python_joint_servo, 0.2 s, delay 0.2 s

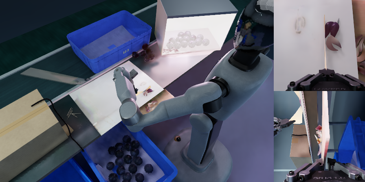R joints -63 60 -52 72 117 15 -48, 278 74 -46, 64 77 0, 0 0 -100, 8. L joints 6 -36 48 -85 -15 22 66, 477 186 62, -2 -39 -92, -100 6 0, 1. Camera -121 785 1198, 43 -43 -80, -71 -71 0
right.servo_j([-1.091, 1.053, -0.899, 1.258, 2.039, 0.267, -0.832])
right.gripper.move(0.008)
left.servo_j([0.110, -0.628, 0.840, -1.476, -0.256, 0.378, 1.151])
left.gripper.move(0.001)

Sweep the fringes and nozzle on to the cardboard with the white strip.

right.gripper.move(0.000)
left.servo_j([0.159, -0.525, 0.842, -1.665, -0.270, 0.445, 1.096])
left.gripper.move(0.000)
